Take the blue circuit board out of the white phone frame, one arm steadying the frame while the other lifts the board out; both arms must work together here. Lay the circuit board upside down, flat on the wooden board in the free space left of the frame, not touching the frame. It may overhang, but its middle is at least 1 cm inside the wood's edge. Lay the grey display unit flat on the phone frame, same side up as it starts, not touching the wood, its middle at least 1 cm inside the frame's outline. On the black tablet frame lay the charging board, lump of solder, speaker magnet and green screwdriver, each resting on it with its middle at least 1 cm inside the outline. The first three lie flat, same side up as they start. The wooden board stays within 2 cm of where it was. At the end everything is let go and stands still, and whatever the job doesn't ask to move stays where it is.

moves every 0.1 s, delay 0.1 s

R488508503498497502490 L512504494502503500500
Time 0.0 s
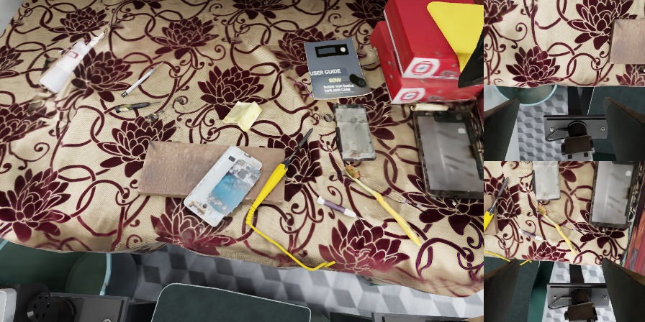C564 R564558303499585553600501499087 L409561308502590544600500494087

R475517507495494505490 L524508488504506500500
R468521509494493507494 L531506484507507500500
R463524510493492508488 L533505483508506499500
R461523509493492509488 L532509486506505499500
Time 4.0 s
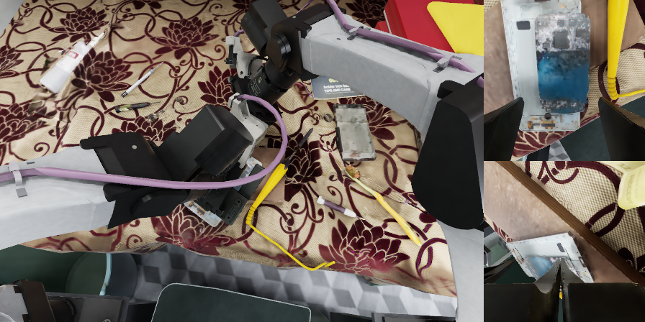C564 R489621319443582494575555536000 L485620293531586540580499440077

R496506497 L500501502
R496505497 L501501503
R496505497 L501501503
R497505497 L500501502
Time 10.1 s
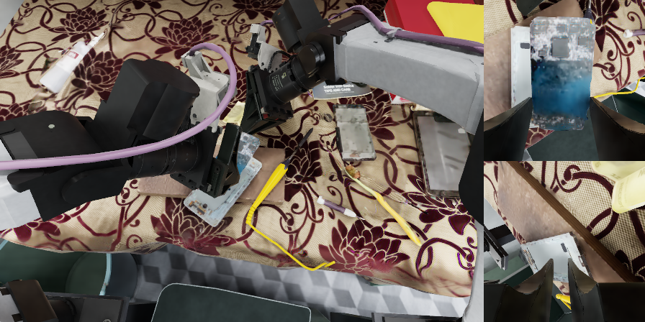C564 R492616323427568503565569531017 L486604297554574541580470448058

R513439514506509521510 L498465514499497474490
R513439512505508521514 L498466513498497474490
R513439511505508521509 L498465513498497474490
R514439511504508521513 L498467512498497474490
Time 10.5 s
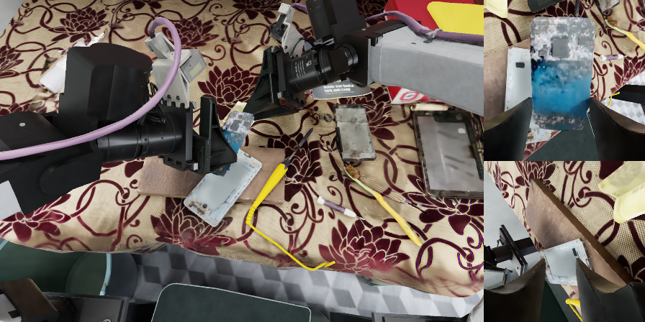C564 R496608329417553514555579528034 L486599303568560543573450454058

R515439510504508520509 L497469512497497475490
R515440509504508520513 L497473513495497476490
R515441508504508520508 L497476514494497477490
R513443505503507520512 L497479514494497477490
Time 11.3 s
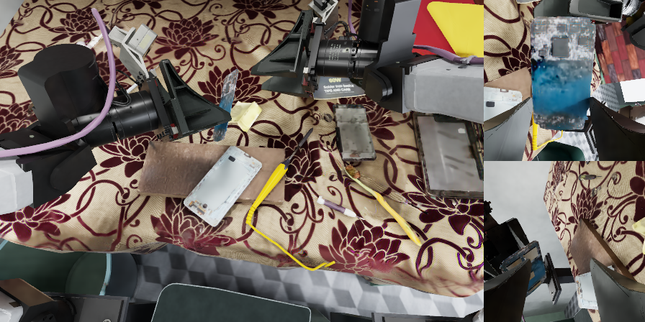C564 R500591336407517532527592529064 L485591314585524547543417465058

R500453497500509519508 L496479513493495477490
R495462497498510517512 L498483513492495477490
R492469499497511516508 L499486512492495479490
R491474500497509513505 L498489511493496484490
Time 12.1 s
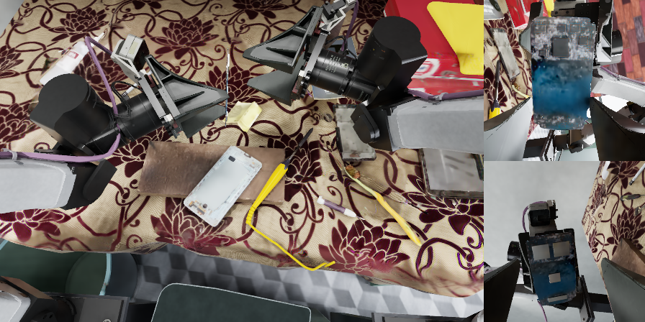C564 R496582333410494543505597525086 L487587318586497551510403476058

R495486503500507507500 L502490510500494491490
R496487504501506507500 L501490509500495492490
R498487505501506505500 L500489509501495494490
R501488506500505503500 L498488508501495496490
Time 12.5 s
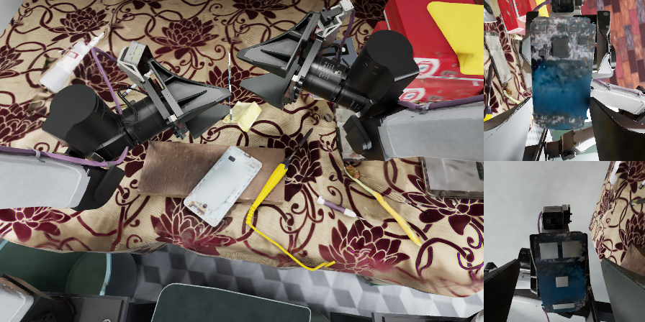C564 R494582332412489546501597525086 L488587319585492553504402479058

R502486506501504502500 L498487507503496497490
R502486505502503502500 L497486507504496498490
R502486505502503502500 L498487506504496498490
R502486504503503502500 L498487506504497498490
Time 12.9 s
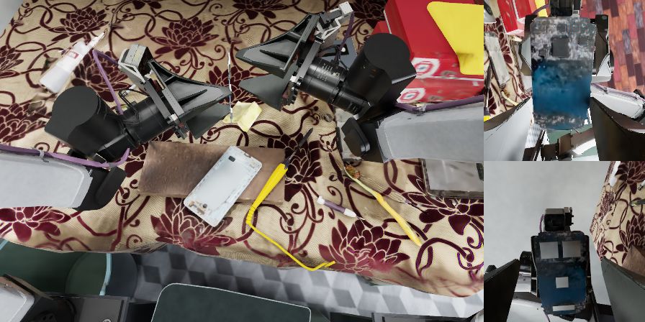C564 R494582333413489548500597523086 L488588319584492554503402481058

R502486504503502502500 L498488504504498499490
R501486502503502502500 L499489502504499499490
R501487501503501502500 L500489502504499499490
R501487501503500501500 L500490501503500499490
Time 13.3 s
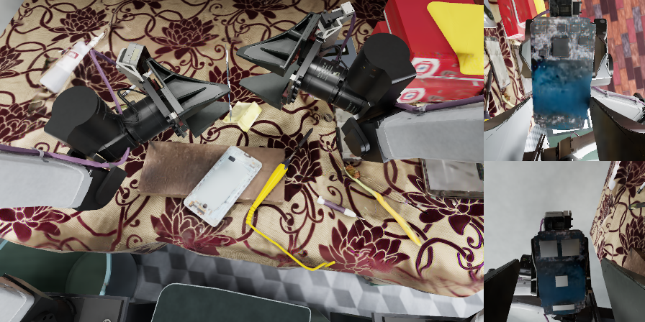C564 R494582334414489550501597523086 L488587320582491556503402480058

R500488500503500501500 L500491501503500499490
R500487500503500501500 L501493501
R500488500503500501500 L501495501
R500490500 L500496501
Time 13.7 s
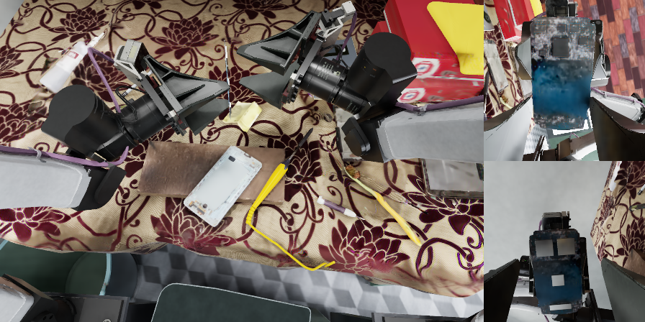C564 R494581334414488550500597523086 L488586320582490556502402479058

R500495500 L500498500
hold
hold
hold
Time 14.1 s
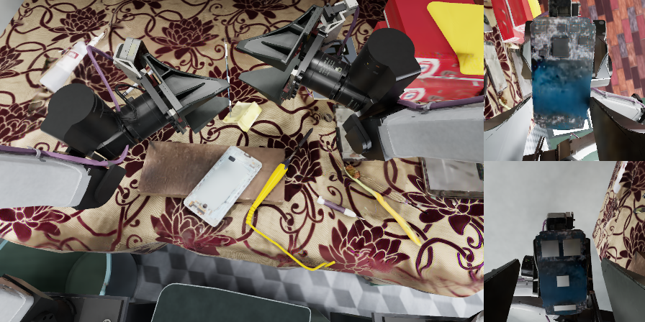C564 R494579334414487550499597525086 L488585321582489556502403478058

R494501497
R490502494
R487502492
R488503493
R491503495
R493504496
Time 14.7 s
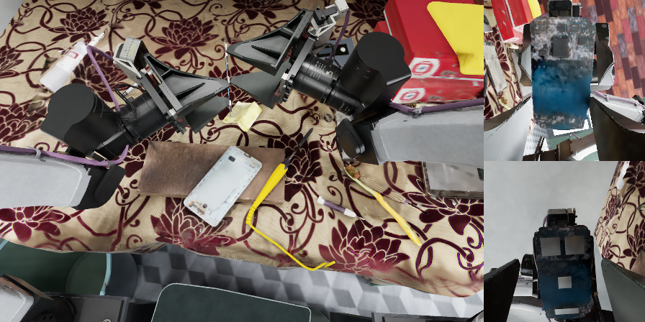C564 R490579331414486549499597525086 L488585321582489556502403478058

R494504496
R494505495
R494505495
R496505496
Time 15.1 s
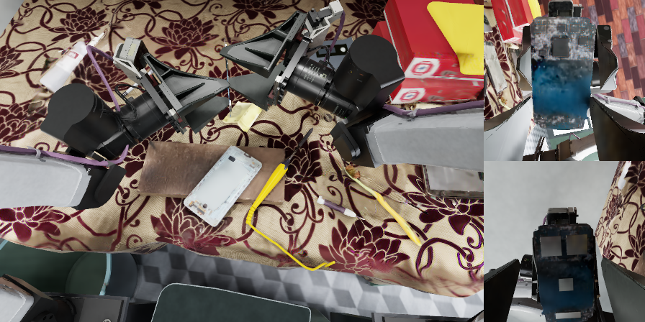C564 R488579331414486549499597525086 L488585321582489556502403478058

R498505497
R500505498500501499460
R500505498500500499460
R500505497500500499460
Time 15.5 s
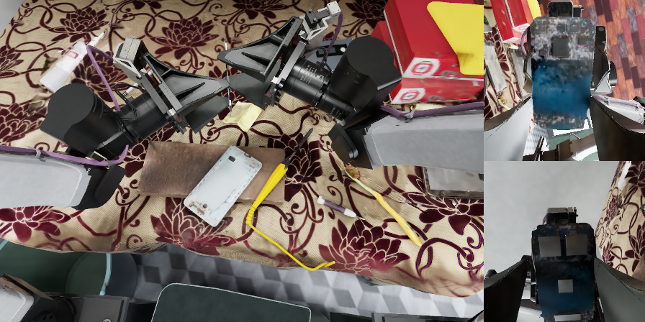C564 R487579330414486549499597526069 L488585321582489556502403477058

R500505497499499499460 L500505501
R500505497499499499460 L500504501
R500505497499499499460 L500504501
R499505497 L500504500
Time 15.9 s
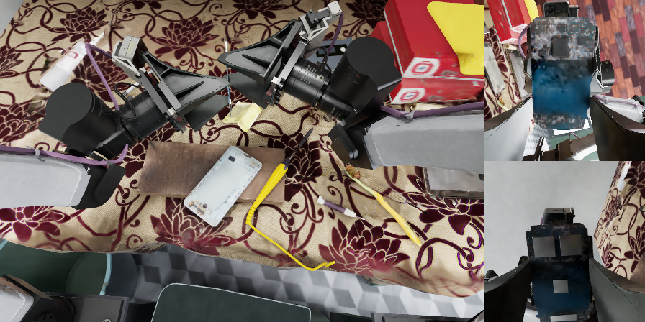C564 R487579330415486550499597526058 L488584320582487555501403476058

R499504497 L500504501
R499503498 L500503501
R499503498 L500503501
R500503498 L500503501
R499503499 L500502501
R499503499 L500502501
R499502499 L500502501
R499502499 L499502501
R499502499 L499502501
R499502499 L500502501
R499502499 L500502501
R499502499 L499502501
R499502499 L499502501
R499502499 L500502501
R499502499
L500502501
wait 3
L499501501500499500521
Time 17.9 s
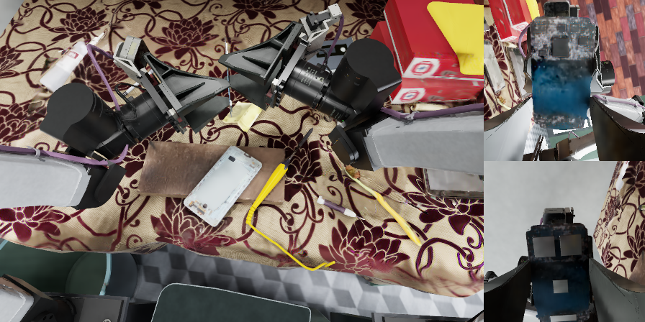C564 R488579330415487551500597525058 L488584320583488555501403477058

L499501501500499500521
L499501501500499500518
R503499505498502502490 L501499497
R505499508497504503490 L501498495
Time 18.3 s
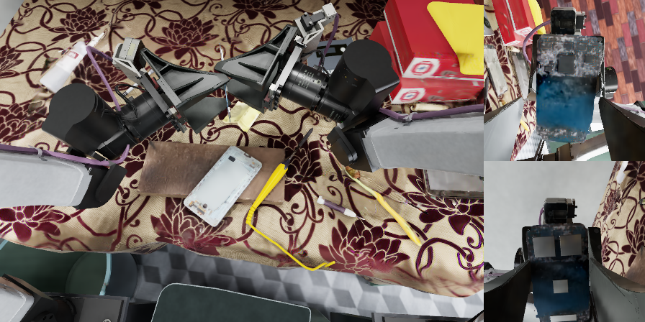C564 R486580328412487546501596528058 L488585322581489558502402478078

R505499508497504503490 L501498496
R504499507497504502490 L501498496
R503500506497503502490 L489494487502502501500
R503500505498503501490 L477490480504502501500
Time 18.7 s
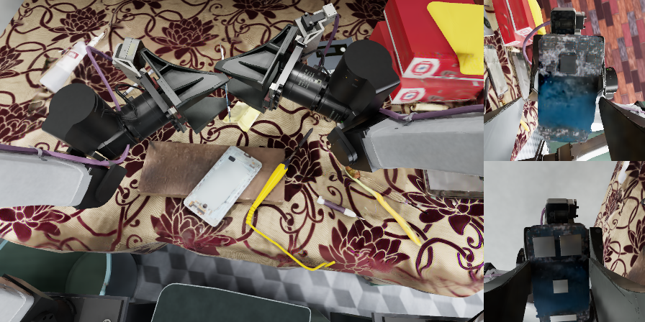C564 R486580328413487547500596527058 L488585322581489558502402478078

R502501504 L471487474505502501500
R497491501504500497490 L465488476504501506500
R493482498509498494490 L463494477502501511500
R491474497513497493490 L466494480503501511500
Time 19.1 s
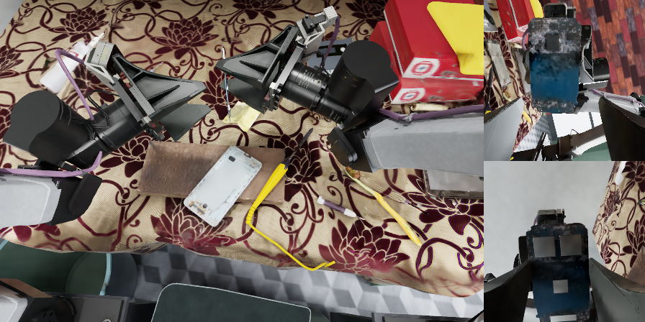C564 R486582329413490549502597523058 L478583316581492559507403478078

R488465495519495492490 L467487482506502514500
R485463491521493490490 L466487484505502517500
R485466489520493491490 L473481488509503514500
R483472487520492489490 L473471491514503515500
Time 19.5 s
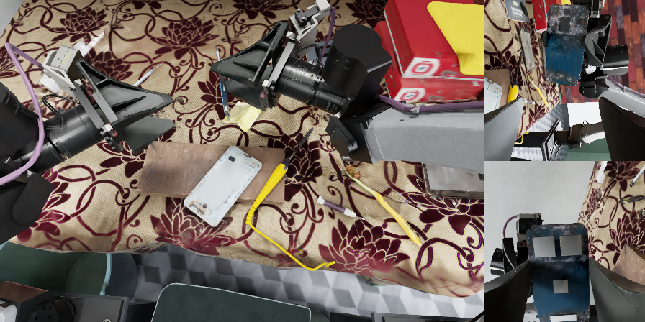C564 R485583330413498548512596526058 L467585312579509560521403487078

R481478487519491487490 L469475491511503519500
R485475489518492490490 L475478492511502515500
R483475489519491490490 L474475493515503517500
R482479490518490488490 L468481491510503520500
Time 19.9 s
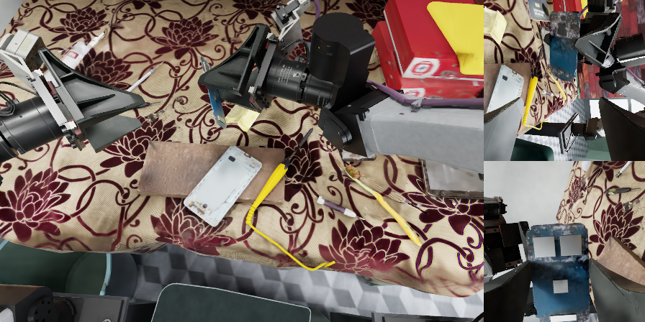C564 R480587328410511543527591533058 L456581309576522561538409486078

R484477491517491491490 L473483494510502516500
R482483492517491490490 L472482498512503518500
R481494493515491486490 L468488497507503520500
R484491495514492490490 L474490500507503516500
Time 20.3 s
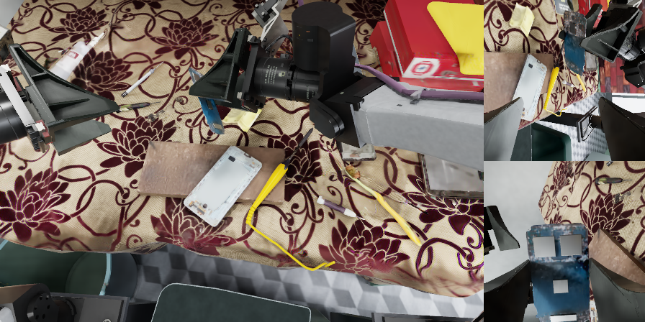C564 R476589325410520538536585539058 L447580307571535561552415489078

R482495498515492489490 L472492505509503518500
R481505500513493485490 L467497504505502520500
R478509498513492482490 L461499507504500524496
R476508497515491482490 L458500512506500527500
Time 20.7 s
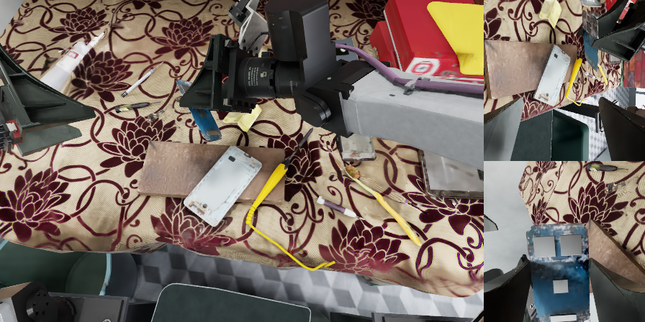C564 R472593322412535532547575547058 L437580305564551558567426492078

R477504498517490482490 L459503514506500528495
R478502500517490482490 L460506516504499528500
R478503500517490482490 L461511517502498528500
R477505500517490482490 L462514517501497528500
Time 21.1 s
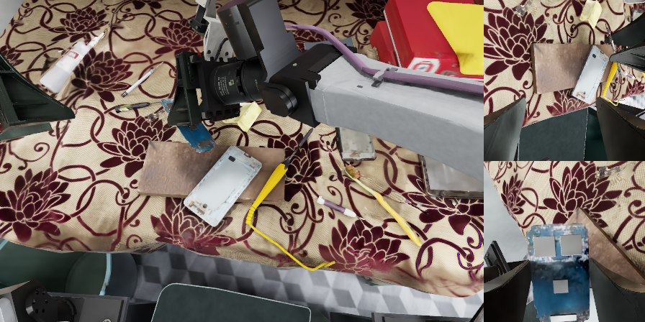C564 R466599318419551527557559558058 L426583308549565558583445491072

R478506500516491482490 L464519517499497528494
R478506500515491482490 L465522517498497527494
R479506500515491482490 L467522519498497527493
R479506500515491482490 L467521519497497527500
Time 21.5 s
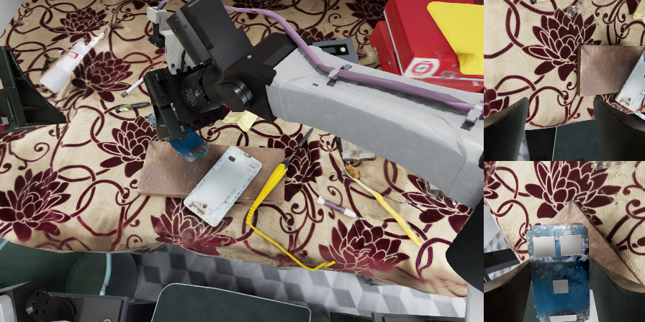C564 R460604316429566526562540568058 L416591313529577557595469494066

R479508500515491481490 L469518517497496526495
R479510500514491481490 L470515516498496525500
R480517500513491482490 L478506511500497517500
R482524500513491483490 L486502506500498511500
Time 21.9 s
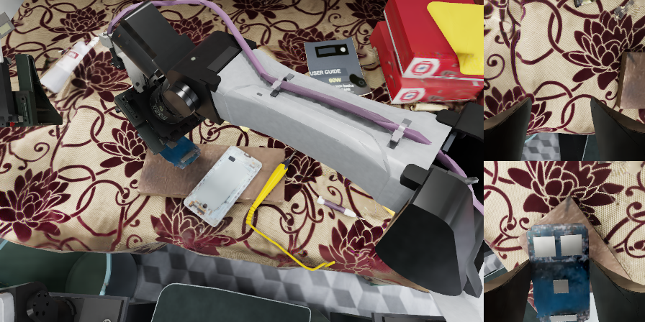C564 R455610313443578527562519576058 L408597318509584554600492496061

R488527500510493487490 L493499503500498505500
R494525500507495490490 L497498503501499503500
R497519501504496494490 L499498503
R497513501503497496490 L499497503
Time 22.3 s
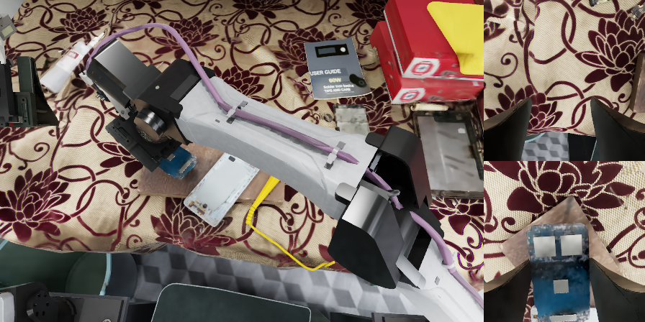C564 R452620312453583529559506580058 L405598318503585553600497497061

R496510500503497497490 L500498502
R495509499502496498490 L500498502
R494508497502496499490 L500498502
R494509497501496499490 L500498501
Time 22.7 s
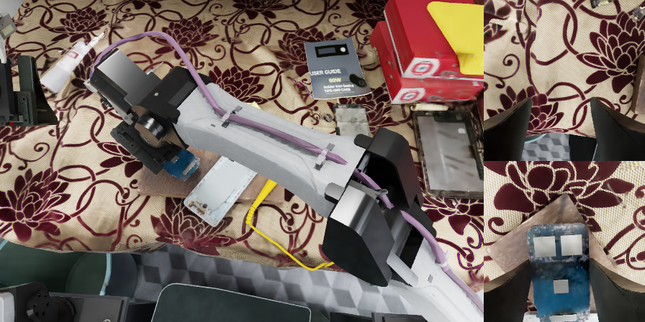C564 R453624313456585530560502580058 L405598318502584554600499498061

R496511496501497499490 L500498501
R497514495500497498490 L500498501
R498514494500497498490 L500498501
R498511495500497499490 L500498501
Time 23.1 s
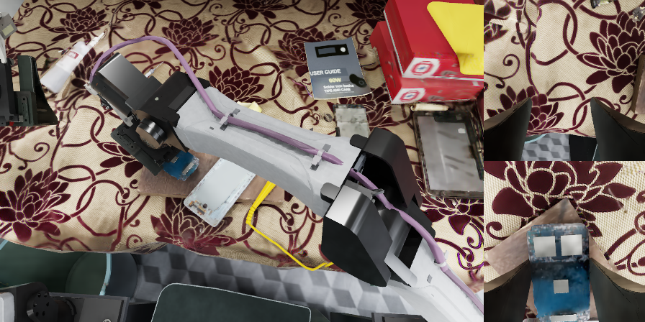C564 R453626313456584531559501581058 L405598318502584554600499498061

R498511494499497498490 L500498501
R498506494500497499490 L500498501
R497503495500497499490
R497503495500497499490
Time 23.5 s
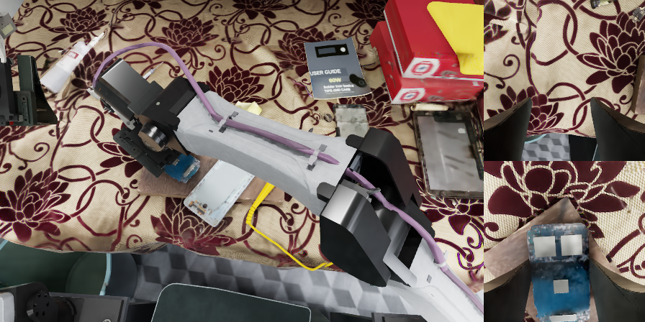C564 R453628313456584531559501581058 L405598318502584554600499498061

R497502495500497499490
R497502495500497499490
R497501496
R498501497
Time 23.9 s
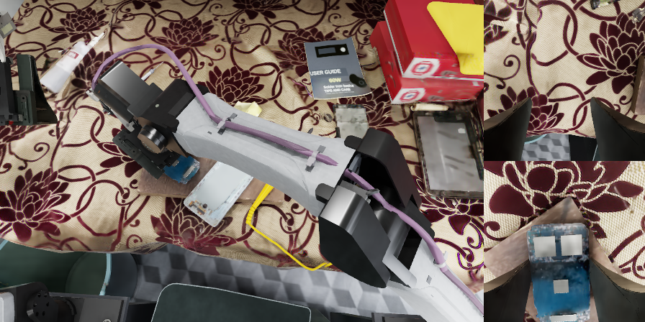C564 R453629312456584531558501581058 L405597318502584554600499498061

R498500500
R498499501
R498499501
R498499501
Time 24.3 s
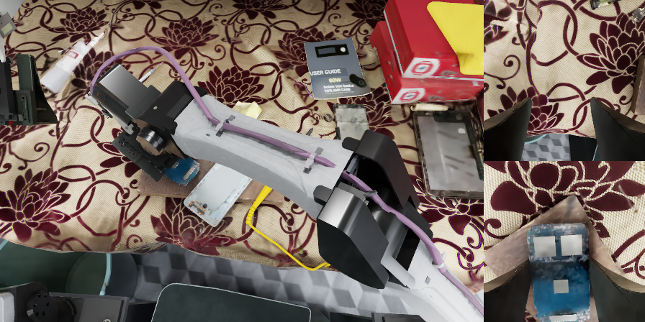C564 R452629312457585530557500582058 L405597319502584554600499498061

hold
hold
hold
hold
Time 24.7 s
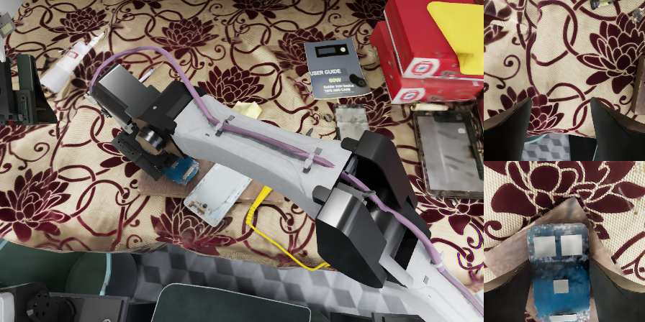C564 R452629312456585530557500582058 L405597319502584554600499498061

R500499500500500500515
R500499500500500500515
R500499500500500500514
hold
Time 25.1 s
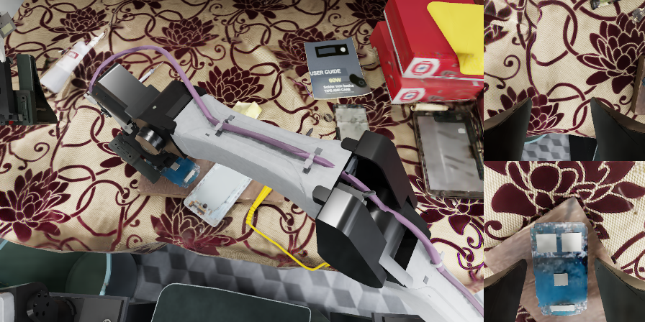C564 R452629312456585530557500582072 L405597319502584554600499498061

hold
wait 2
R497489502501500502500
R494477505502500504500
R494470504502500504500
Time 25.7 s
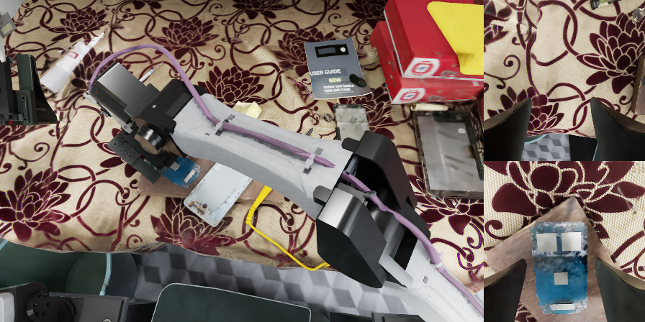C564 R452627312456584531557500582072 L405597319502584554600499498061

R496470503502500503500
R495477515504501506500
R491482529507501509500
R494491525505501507500
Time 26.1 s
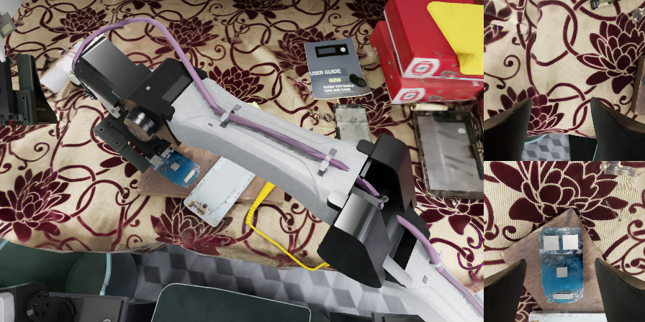C564 R449618314451580534557500582072 L405597319502584554600499498061

R498501532505502507500
R498510539506502508500
R499515538506502507500
R503526535504502505487
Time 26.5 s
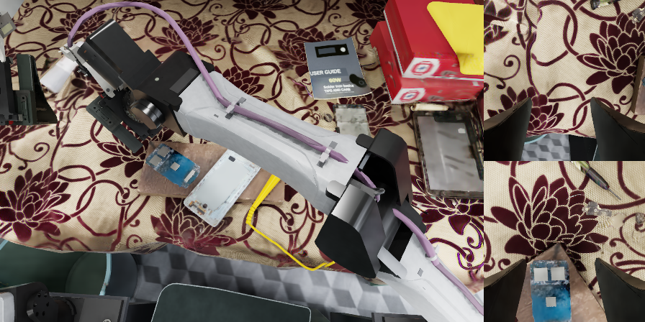C564 R444614325442570542558499581072 L405597319502584554600499498061

R502530531503502505487
R501529528503501504492
R503526523502501503500
R503523518501501503500
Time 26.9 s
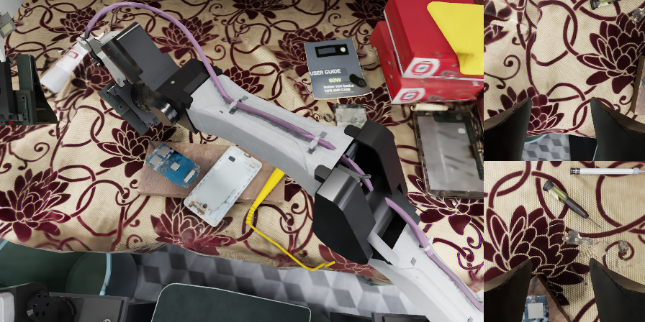C564 R442618335437561548560499580060 L405597319502584554600499498061

R504521515501500502500
R505521512500500501500
R506522510
R507522509499501500500
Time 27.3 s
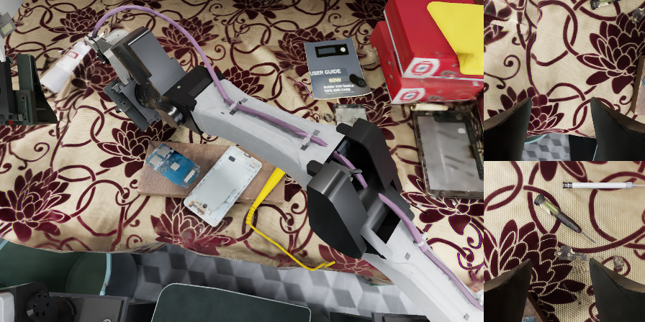C564 R440621340434556551560498580060 L405597319502584554600499498061

R505519510
R505515510500501501500
R505515511
R506512510
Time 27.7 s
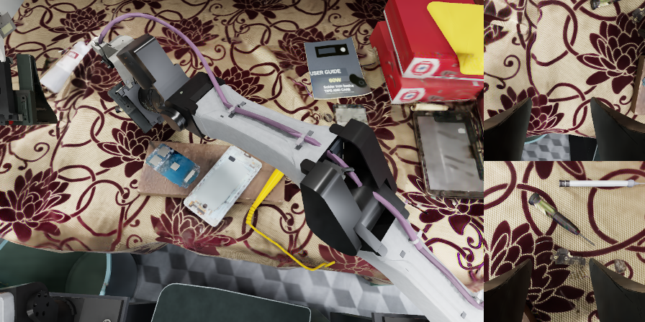C564 R440624342434555551561498580060 L405597319502584554600499498061

R506508508
R505501507
R504497506
R504497506
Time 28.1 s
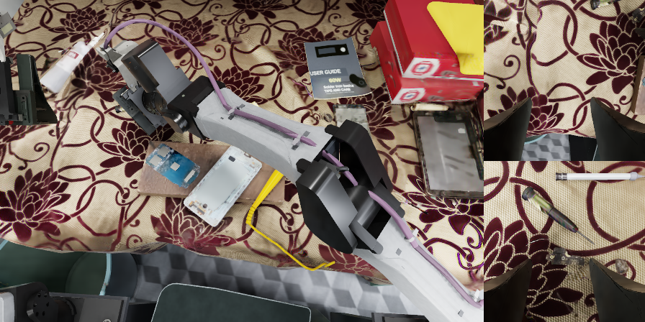C564 R440628342435556551561499579060 L405597319502584554600499498061

R504497506
R504498506
R503498504
hold
hold
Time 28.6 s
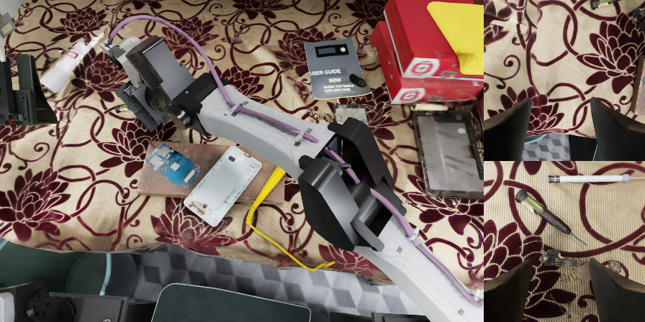C564 R441627344434555552561499579060 L405597319502584554600499498061

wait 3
R498505499501500501500
R496508499
R498512498
R498512498
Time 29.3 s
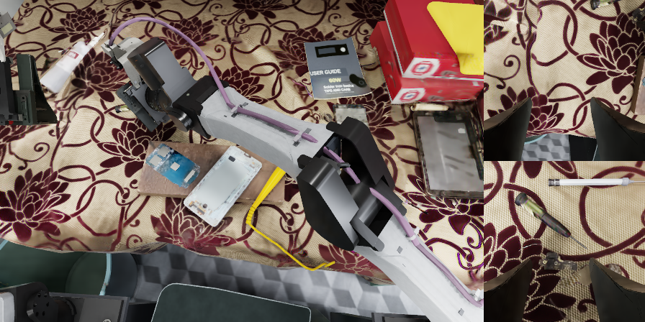C564 R440627345433553552561499579060 L405597319502584554600499498061

R497515497499500500500
R497517497
R498523496
R499526495498500498500
